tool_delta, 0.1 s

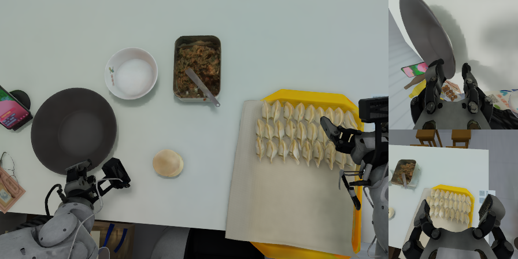R 264 649 138, -10 55 83, 99 3 10, 120. L -355 799 30, -24 77 59, 28 63 -72, 39. Camera 859, -9 98 17, 100 9 0

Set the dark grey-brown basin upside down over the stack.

L500502508500500500501
